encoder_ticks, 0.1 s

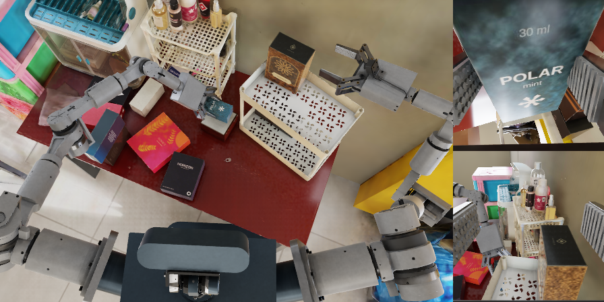R joints -77 73 143 -118 104 90 -32, 485 -284 555, 51 85 -13, 86 -51 3, 74. L joints 22 88 -33 -38 86 -56 86, 541 16 143, 4 -55 -83, 90 -34 27, 55. Camera -40 -48 1334, 33 1 -94, 4 -100 0
1167,2873,3678,709,3230,3076,1686,74,2301,3046,1670,1616,3026,1414,3023,55

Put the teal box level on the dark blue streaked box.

1166,2873,3673,716,3228,3078,1681,76,2308,2975,1648,1531,3015,1369,3014,13
